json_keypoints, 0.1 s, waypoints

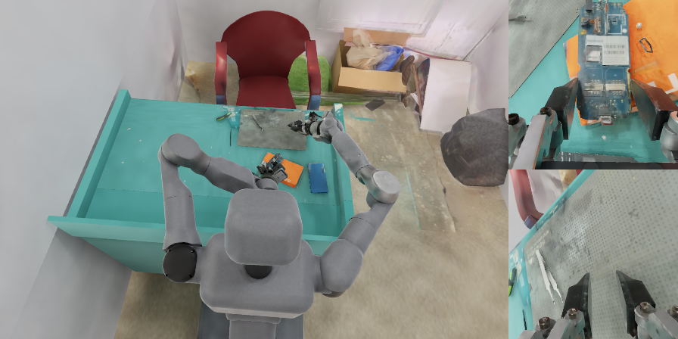R 774 -127 51, 54 51 -67, -15 -73 -67, 25. L 526 -32 46, 76 -7 -65, -51 -67 -53, 47. Camera -179 17 1212, 51 2 -86, 7 -100 2
{"right": {"points": [709.1, -187.9, 131.7, 777.1, -110.8, 65.9, 770.3, -143.4, 36.0]}, "left": {"points": [434.9, -24.5, 124.5, 508.5, -55.0, 28.6, 543.0, -9.9, 64.2]}}

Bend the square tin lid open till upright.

{"right": {"points": [708.7, -186.4, 131.6, 777.1, -110.8, 64.6, 770.1, -143.1, 35.5]}, "left": {"points": [434.7, -23.5, 121.7, 514.5, -44.9, 30.7, 541.0, -10.5, 61.4]}}
